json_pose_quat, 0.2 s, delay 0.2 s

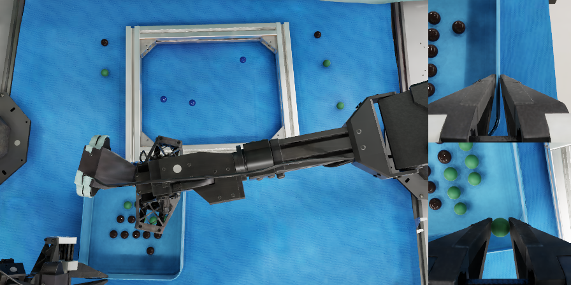R -94 93 101, 2 17 -99, 98 -18 -1, 14. L -258 193 62, 0 -73 -68, -100 0 0, 3. Camera -159 11 791, 21 -3 -98, 2 -100 3
{"right": {"position": [-0.094, 0.093, 0.101], "rotation": [0.059, -0.764, -0.640, -0.061], "gripper": 0.014}, "left": {"position": [-0.258, 0.193, 0.062], "rotation": [0.281, 0.648, -0.648, 0.284], "gripper": 0.003}}

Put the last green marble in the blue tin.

{"right": {"position": [-0.119, 0.100, 0.053], "rotation": [0.053, -0.762, -0.643, -0.058], "gripper": 0.000}, "left": {"rotation": [0.281, 0.647, -0.649, 0.284], "gripper": 0.000}}
